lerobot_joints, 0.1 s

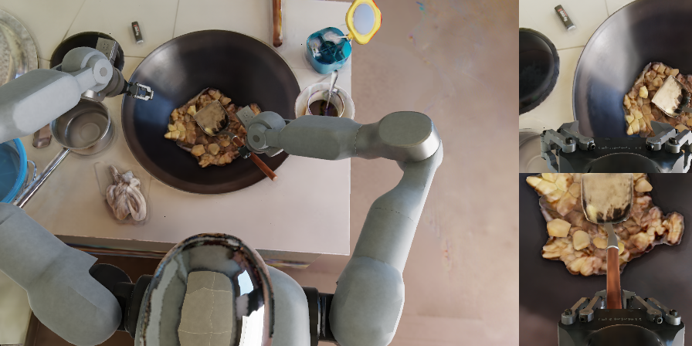R joints 21 72 -91 90 123 -35 32, 477 5 -21, 19 18 -97, 65 -76 -1, 23. L joints -58 -36 118 -93 -132 40 -20, 566 327 144, 34 -6 -94, -17 -99 0, 101. Camera 4 -45 1211, 31 1 -95, 6 -100 1
{"right_j1.pos": 20.6, "right_j2.pos": 71.6, "right_j3.pos": -91.1, "right_j4.pos": 90.1, "right_j5.pos": 123.5, "right_j6.pos": -35.1, "right_j7.pos": 31.7, "right_grip.pos": 22, "left_j1.pos": -57.5, "left_j2.pos": -36.3, "left_j3.pos": 117.8, "left_j4.pos": -93.2, "left_j5.pos": -132.3, "left_j6.pos": 40.4, "left_j7.pos": -20.2, "left_grip.pos": 100}

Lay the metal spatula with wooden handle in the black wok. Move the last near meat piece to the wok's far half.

{"right_j1.pos": 21.9, "right_j2.pos": 70.6, "right_j3.pos": -91.8, "right_j4.pos": 92.2, "right_j5.pos": 123.8, "right_j6.pos": -34.3, "right_j7.pos": 32.3, "right_grip.pos": 60, "left_j1.pos": -57.5, "left_j2.pos": -36.3, "left_j3.pos": 117.8, "left_j4.pos": -93.2, "left_j5.pos": -132.3, "left_j6.pos": 40.4, "left_j7.pos": -20.2, "left_grip.pos": 100}
